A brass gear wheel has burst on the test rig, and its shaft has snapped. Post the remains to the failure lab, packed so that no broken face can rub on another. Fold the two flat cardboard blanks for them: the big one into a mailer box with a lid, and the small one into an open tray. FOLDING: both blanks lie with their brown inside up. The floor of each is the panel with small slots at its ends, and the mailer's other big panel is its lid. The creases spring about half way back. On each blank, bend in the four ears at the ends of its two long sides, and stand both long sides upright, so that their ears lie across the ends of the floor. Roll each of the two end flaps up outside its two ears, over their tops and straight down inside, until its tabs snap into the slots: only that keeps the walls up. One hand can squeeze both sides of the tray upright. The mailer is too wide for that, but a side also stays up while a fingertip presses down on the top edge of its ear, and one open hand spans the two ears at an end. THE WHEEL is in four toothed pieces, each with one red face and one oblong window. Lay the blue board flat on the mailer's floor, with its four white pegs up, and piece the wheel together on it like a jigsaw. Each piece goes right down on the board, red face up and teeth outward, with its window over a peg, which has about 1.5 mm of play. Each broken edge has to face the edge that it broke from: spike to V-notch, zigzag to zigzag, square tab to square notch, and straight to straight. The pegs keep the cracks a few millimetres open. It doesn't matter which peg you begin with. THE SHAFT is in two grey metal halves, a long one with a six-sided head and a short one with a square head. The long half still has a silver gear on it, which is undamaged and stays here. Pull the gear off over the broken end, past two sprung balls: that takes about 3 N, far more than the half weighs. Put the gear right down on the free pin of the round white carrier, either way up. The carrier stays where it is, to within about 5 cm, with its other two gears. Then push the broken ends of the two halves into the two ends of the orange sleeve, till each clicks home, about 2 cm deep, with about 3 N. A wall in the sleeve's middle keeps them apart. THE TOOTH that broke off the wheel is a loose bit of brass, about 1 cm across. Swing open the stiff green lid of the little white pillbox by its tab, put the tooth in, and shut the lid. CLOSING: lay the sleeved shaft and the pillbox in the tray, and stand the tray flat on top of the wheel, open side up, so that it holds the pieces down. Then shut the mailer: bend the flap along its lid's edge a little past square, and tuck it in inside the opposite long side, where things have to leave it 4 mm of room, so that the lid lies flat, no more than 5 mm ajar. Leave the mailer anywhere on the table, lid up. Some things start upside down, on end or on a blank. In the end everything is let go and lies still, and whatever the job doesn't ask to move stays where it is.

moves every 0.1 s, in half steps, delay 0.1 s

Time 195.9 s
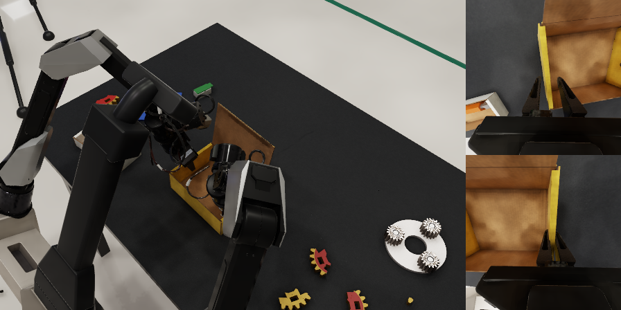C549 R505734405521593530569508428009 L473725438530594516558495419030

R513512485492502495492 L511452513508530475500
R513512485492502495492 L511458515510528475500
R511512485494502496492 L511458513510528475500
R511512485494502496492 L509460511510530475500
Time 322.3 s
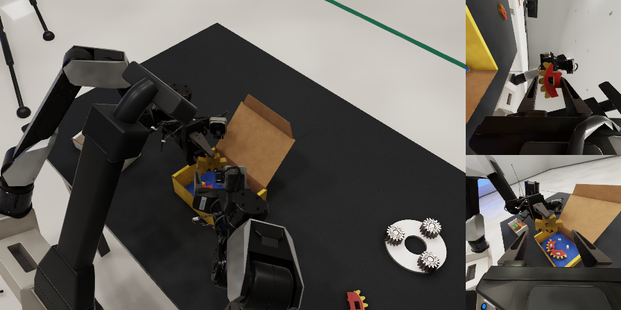C549 R492689403480513597596524516083 L490693412559488420500401514039

hold
R523514482492500497482 L500508506510496499490
R546526466481500493482 L503514510520494498490
R561524461479504492490 L503512516524492502490
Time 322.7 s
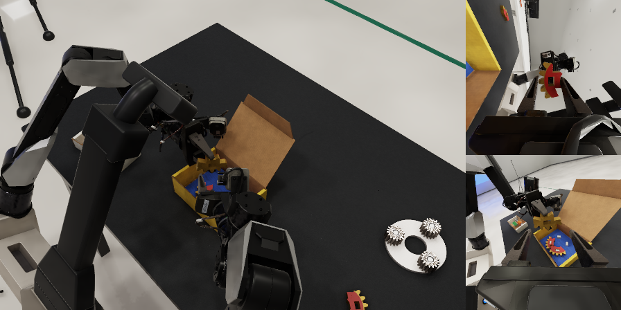C549 R493691402479516597596525517075 L490694411559490420499401511039

R563516461481504491500 L503510516524492500490
R561518461481502491500 L503508516524492500490
R561520461481504491500 L503512514524492500490
R561522461481504491500 L503512514524494500490
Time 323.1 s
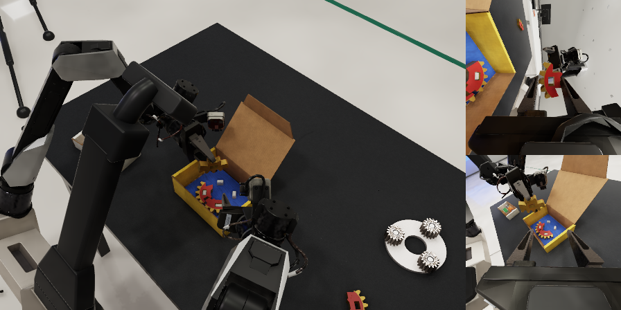C549 R504698393480533592597522513066 L491697413563504422498400493039

R559524461479502492500 L503512512524496500490
R561524463477502492500 L503512510522496500490
R561526463477502492500 L503512512522496502490
R559528463479502492500 L503514512524496502490
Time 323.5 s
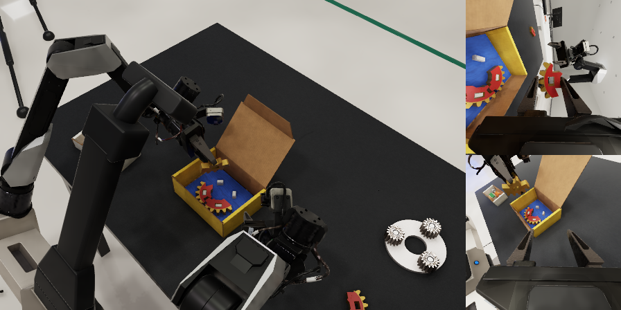C549 R517704384484549586598518509066 L491701416565520427499404473039

R559530463477502494500 L503510510524498500490
R559534461476502496500 L503510508524498500490
R561534463475502494500 L503512508524498502490
R561536463476502496500 L501512508524500502490
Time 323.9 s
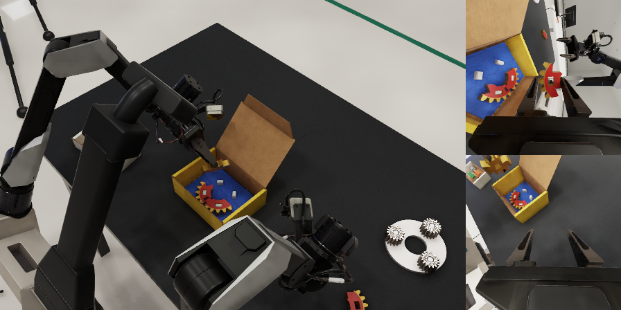C549 R529709376487562577599513506066 L492704418567533433500410456039

R561534461476502496500 L501512510524500502490
R561536461476502496500 L503512510524500502490
R559536461476502496500 L503512508524500502490
R538526477486502499500 L502506504514500501490
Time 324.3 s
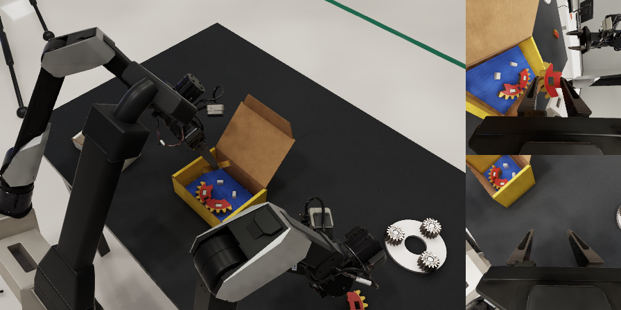C549 R538714369490573568599509505066 L492707420566544440501419442039

R538526475486502499500 L502508504512502501490
R547532464480500496500 L503514508520502502490
R559538459476502496500 L503518510524502504490
R559538459476500498500 L501518508525504506490
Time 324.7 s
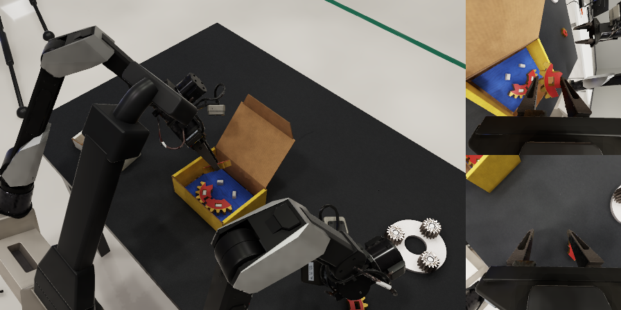C549 R548719362494582557600505503066 L492709422565554447501429429039

R561538457476500496500 L503520508523504506490
R561538457476502496500 L502518506522504504490
R559538459476500496500 L502520506525504506490
R559540459476500498500 L502520506523504508490
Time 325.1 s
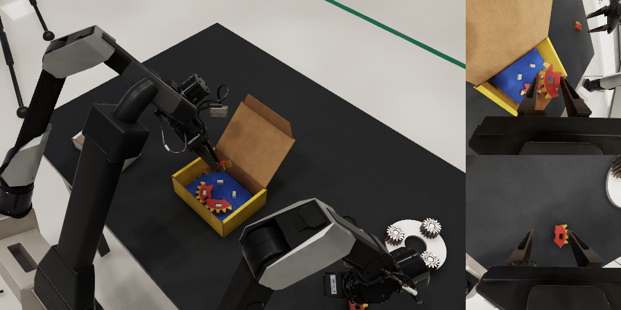C549 R560725354497590543600502503066 L493713425562565456501443418039

R559540457476500498500 L503520508523504506490
R536528473486500499500 L503524510529506508490
R513516489 L503528510533508512490
R502508496 L505528510533510514490
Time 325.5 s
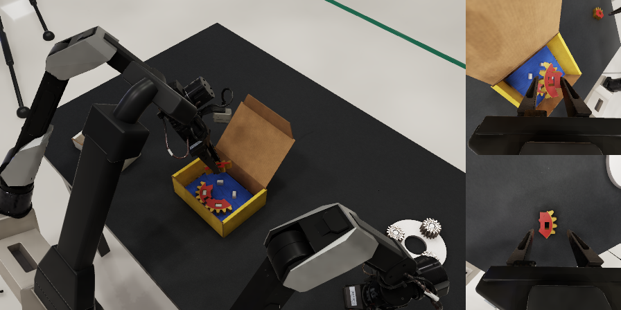C549 R569731348499595531600500503066 L493716428557576468500461408039

L503530512533510514490
L503530510533510514490
L503532508533512516490
L502534504531512518490
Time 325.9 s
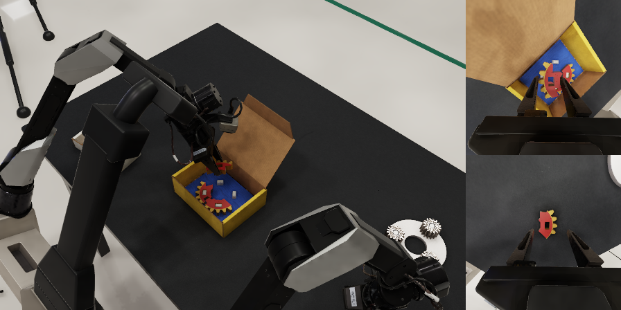C549 R569731348499595531600500503066 L493721431549586485495485401039

L500536500531512518490
L500536496519508513490
L499534492504502506490
L498528498
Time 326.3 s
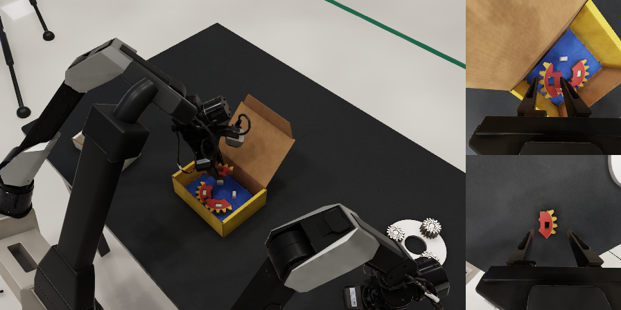C549 R569731348499595531600500503066 L494726431541591497490501401039

L496524502
L494524502
L494526502
L494526500
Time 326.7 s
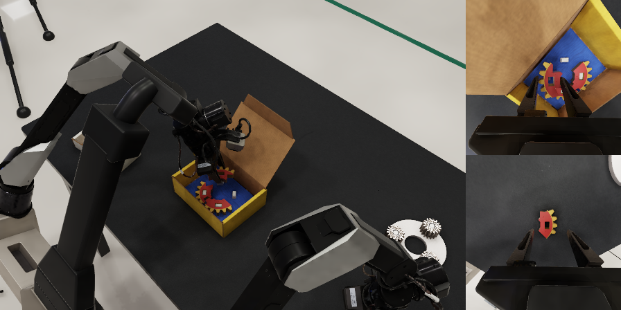C549 R569731348499595531600500503066 L494729431542591497490501401039

L494520500
L494514500
L496510502
L496508502
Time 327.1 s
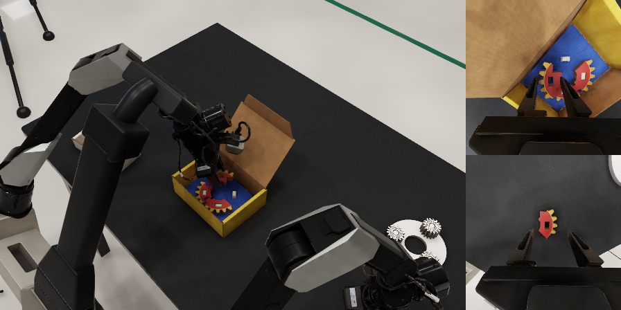C549 R569731348499595531600500503066 L494731431541591497490501401039

L496508502
L498506500
L498504500
hold
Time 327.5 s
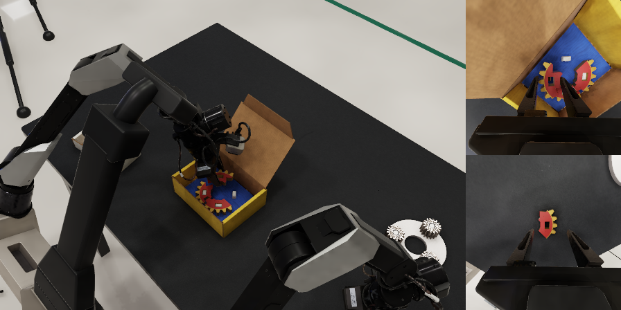C549 R569731348499595531600500503066 L494731431541591497490501401039

hold
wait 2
L500504504498500500490
L501508508
L500510506
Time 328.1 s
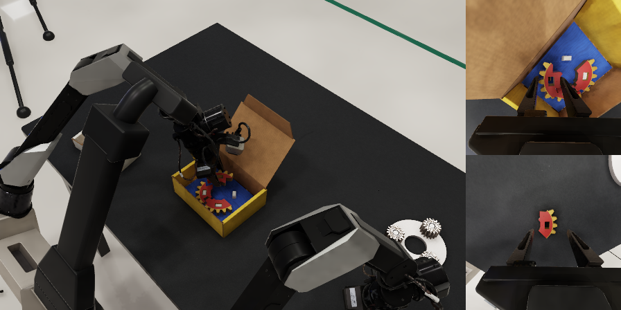C549 R569731348499595531600500503066 L494732431540591496490501401039

L500512500
L500514498
L500516498
L500516498
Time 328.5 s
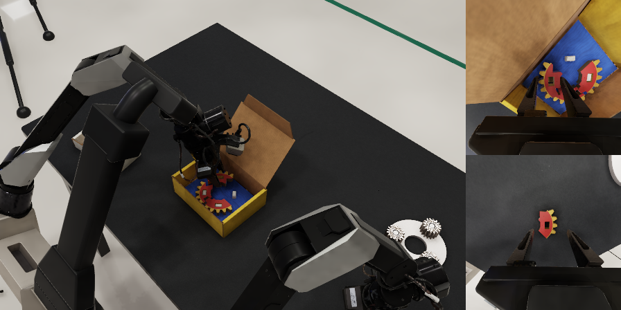C549 R569731348499595531600500503066 L494734432540591496490500401039

L500516498
L498516498
L498510498
L498506498
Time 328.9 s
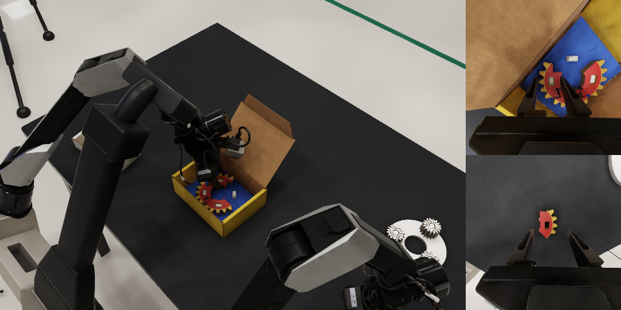C549 R569731348499595531600500503066 L494736432540591496490500401039

L500502500
hold
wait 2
R496516506 L500502498498500500514
R495534510 L500500498498500500508
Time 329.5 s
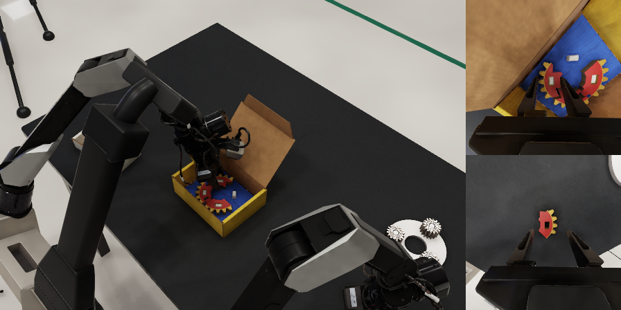C549 R569731348499595531600500503066 L494737432540591496490500401040

R493546513 L500474496500500500505
R495546510 L500452496
R494530506 L504454496
R496512502 L504458496
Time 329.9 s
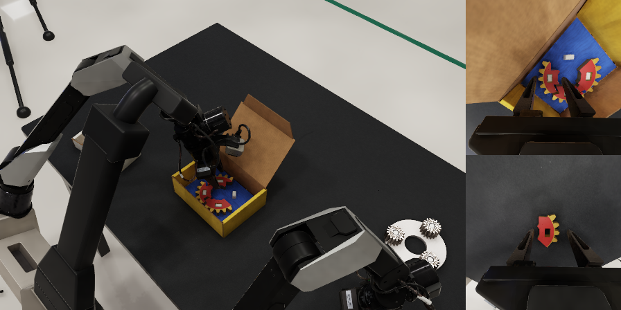C549 R569738349500595531600499503066 L493734432539592496489500401047

L498464494
L499464492
L502466496
L502472498
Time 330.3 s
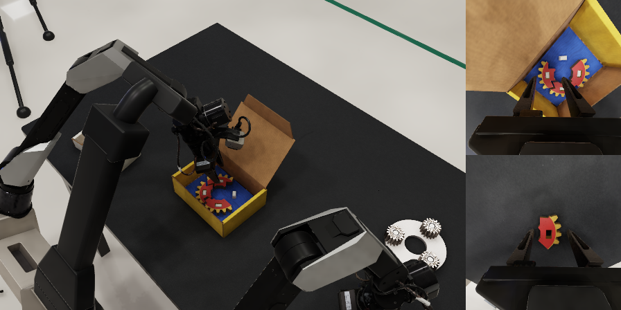C549 R568740350499595531600500503066 L493726431540591496489500401047

L500478496
L500482496
L500482496
L500482496
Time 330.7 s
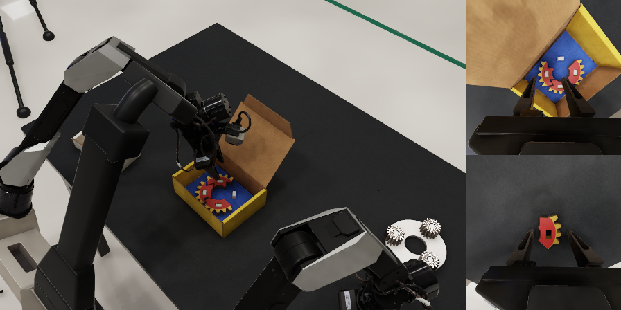C549 R568740350499595531600500503066 L494722430540591496489500401047

L500482496
L500488498
L500496498
hold
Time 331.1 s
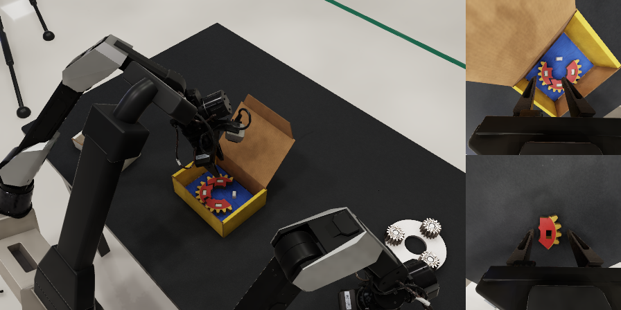C549 R568740350499595531600500503066 L494720430541591496489500401047

hold
R500500500500502500460
R500500500500502500460
R500500502500500500463
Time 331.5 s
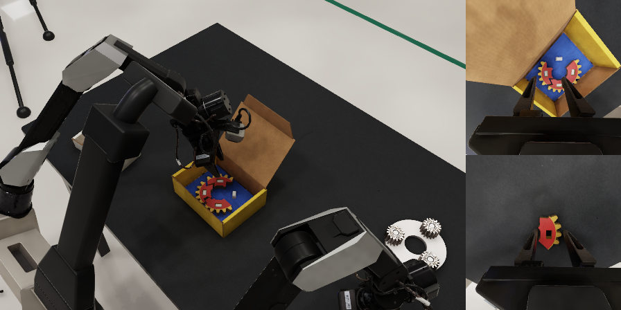C549 R568740350499595531600500502045 L494720430541591496489500401047

R500500500500500500476
R498500500500500500476
R498500500500500500476
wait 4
R496470504 L473500512500504502540
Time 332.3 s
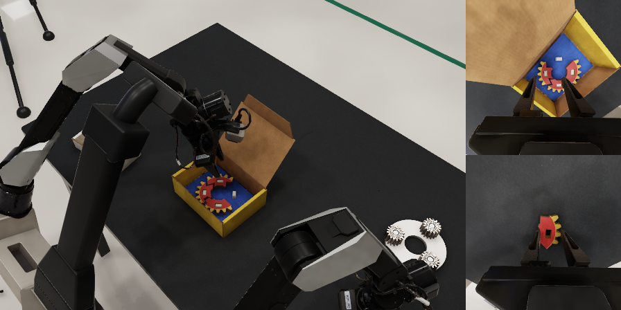C549 R568740350499595531600500502039 L494720430541591496490500401047

R494442506 L446502524500510502540
R501418510 L430498535500512502537
R509436509503498492490 L454492528500506498518
R496444520504498494490 L454492526500506498507
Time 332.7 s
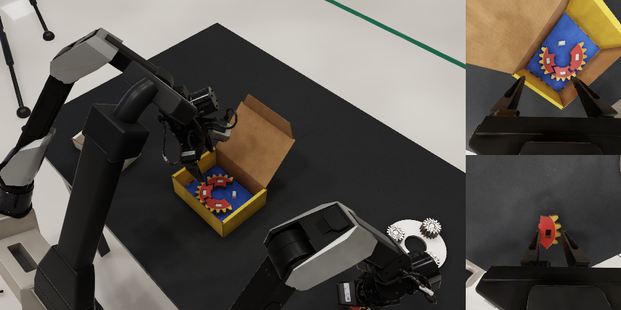C549 R566731350497595530600502502039 L484720433539592493483500401093

R478444530 L442496528500510500500
R473434540 L426500536500510502500
R488452525502498494490 L458494523
R480472532502498494490 L458492523502506498500
